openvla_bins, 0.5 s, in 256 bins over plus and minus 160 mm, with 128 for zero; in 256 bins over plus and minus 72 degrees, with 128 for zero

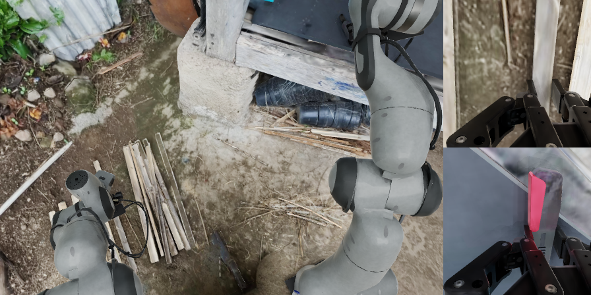R 414 -333 975, -6 21 98, -96 26 -12, 27. L -438 239 1262, -1 42 91, -89 40 -20, 22. Camera 1271, 0 -41 -91

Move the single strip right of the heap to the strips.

127 128 128 128 128 128 16 128 126 129 129 128 128 10
